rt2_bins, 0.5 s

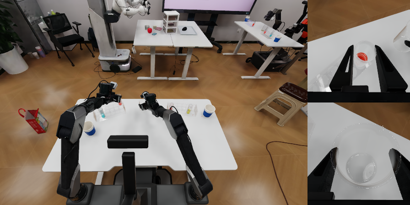R 561 -14 97, 74 43 -52, 51 -86 0, 73. L 536 162 197, 76 -29 -58, -35 -94 0, 30. Camera -120 -69 856, 67 -2 -74, -1 -100 2

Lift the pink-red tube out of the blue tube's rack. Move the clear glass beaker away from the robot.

0 128 128 117 128 128 128 74 128 128 128 128 128 128 191
